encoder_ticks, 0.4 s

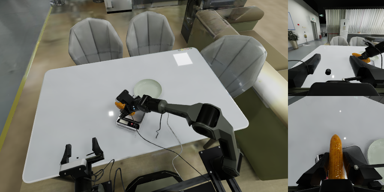R joints 44 124 -93 -4 23 7, 382 117 84, 45 45 -77, 70 -71 -1, 34. L joints 1 -3 4 -1 5 0, 181 308 198, 100 8 -2, 8 -100 -5, 83. Camera -26 92 784, 55 -11 -83, -20 -98 0
2547,3462,991,2001,2313,2130,34,2060,2018,2092,2041,2105,2052,83

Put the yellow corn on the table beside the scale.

2629,3515,898,1888,2347,2271,0,2060,2018,2092,2041,2105,2052,83
